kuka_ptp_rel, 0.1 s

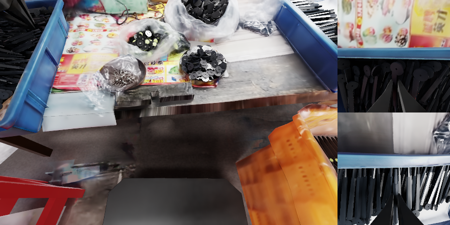R joints -97 61 87 -79 -52 80 53, 574 -387 79, 26 3 -97, 95 17 26, 6. L joints 101 -57 -100 68 74 -71 -62, 598 382 76, 16 -13 -98, -98 -12 -15, 7. Torso joints 200. Base. Camera 216 26 292, 50 1 -87, 1 -100 0

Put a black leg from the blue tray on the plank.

R: PTP_REL {A1 -0.55, A2 0.00, A3 0.43, A4 0.32, A5 -0.93, A6 0.80, A7 0.42}
R: GRIP(1.0)
L: PTP_REL {A1 0.67, A2 0.03, A3 -0.78, A4 -0.18, A5 2.10, A6 -0.46, A7 -1.31}
L: GRIP(1.7)
